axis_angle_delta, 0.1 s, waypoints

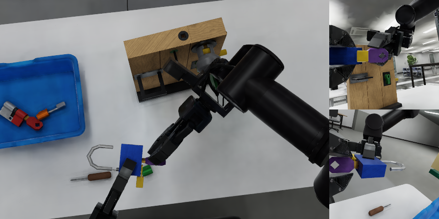R 337 49 229, -58 73 -36, 50 -2 -86, 29. L 323 109 223, 83 -54 12, 16 3 -99, 28. Camera 233 38 1178, 22 -2 -98, -11 -99 0

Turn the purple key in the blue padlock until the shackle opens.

right position: 0.2 0.0 -0.3; rotation: -0.14 0.98 0.11 1.3; gripper: 0.0
left position: 0.0 0.0 -0.1; rotation: -0.11 0.93 0.36 0.3; gripper: 0.0
